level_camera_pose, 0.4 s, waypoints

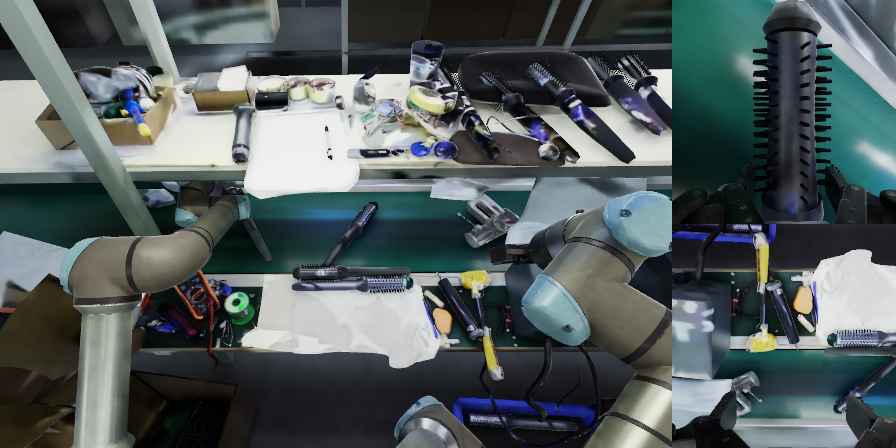R 355 570 407, 2 88 47, -100 1 3, 88. L -386 961 933, 33 88 33, 80 -45 41, 60. Camera 997, -2 74 67, 100 2 0
R589643352502588547400501503088 L404740483533588533580455541060

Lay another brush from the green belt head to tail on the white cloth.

L408736481520586547565453559020
